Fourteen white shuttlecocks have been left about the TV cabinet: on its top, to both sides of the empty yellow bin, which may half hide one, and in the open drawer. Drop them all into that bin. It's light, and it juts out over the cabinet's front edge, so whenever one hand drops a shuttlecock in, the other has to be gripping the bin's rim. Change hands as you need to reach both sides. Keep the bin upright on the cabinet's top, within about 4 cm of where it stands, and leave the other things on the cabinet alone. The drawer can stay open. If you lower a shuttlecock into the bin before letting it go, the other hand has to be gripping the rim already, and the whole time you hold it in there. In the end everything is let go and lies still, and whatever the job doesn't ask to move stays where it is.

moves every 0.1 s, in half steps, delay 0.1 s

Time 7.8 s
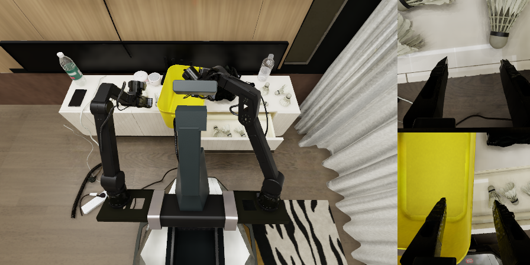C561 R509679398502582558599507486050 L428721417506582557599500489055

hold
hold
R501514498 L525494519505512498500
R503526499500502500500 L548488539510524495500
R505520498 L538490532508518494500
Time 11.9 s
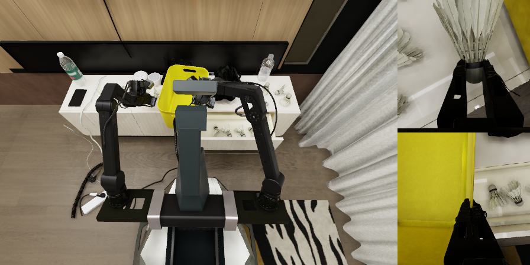C561 R509692397504582558599506485003 L438718426533570563588501453017

L492438506503496499490
L492430506503494499490
L492418506504494499490
L493430508506496500490
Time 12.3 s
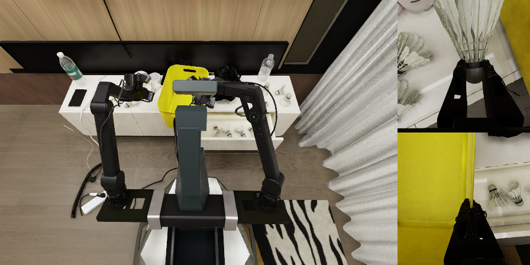C561 R509692397504582558599506485003 L437709426532570564589500455017

L502434507503494499490
L507432504499492497490
L513420506501494498490
L512434508
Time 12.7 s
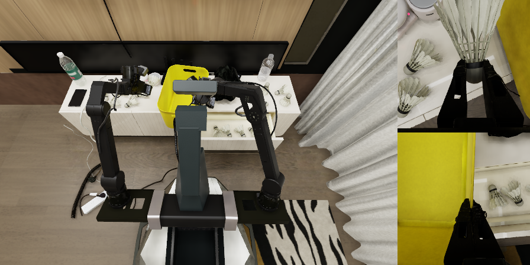C561 R509692397504582558599506485003 L436697427529570565591500459017

L525442506501496496490
L537446502493492496490
L546442501495496496490
L554444502497496497490
